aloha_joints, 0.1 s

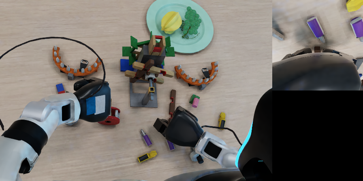R joints -33 -41 70 1 -94 22 -11, 227 -46 12, 39 -6 -92, 18 98 1, 24, tips -34 69 132, -34 99 125, -59 42 53. L joints -27 80 -30 -10 85 -25 32, 256 207 113, 39 27 -88, -2 -95 -30, 20, tips 24 70 118, 25 98 120, 54 44 49. Camera 6 210 728, 41 -20 -89, -6 -98 19
[-0.473, 1.399, -0.527, -0.174, 1.476, -0.440, 0.561, 0.21, 0.024, 0.070, 0.118, 0.025, 0.098, 0.120, 0.054, 0.044, 0.049, -0.580, -0.717, 1.228, 0.010, -1.632, 0.379, -0.200, 0.25, -0.034, 0.069, 0.132, -0.034, 0.099, 0.125, -0.059, 0.042, 0.053]

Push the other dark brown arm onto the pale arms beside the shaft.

[-0.473, 1.399, -0.527, -0.174, 1.476, -0.440, 0.561, 0.28, 0.024, 0.070, 0.118, 0.024, 0.097, 0.120, 0.054, 0.044, 0.049, -0.587, -0.712, 1.225, 0.019, -1.618, 0.374, -0.197, 0.00, -0.033, 0.075, 0.131, -0.033, 0.096, 0.124, -0.059, 0.042, 0.053]
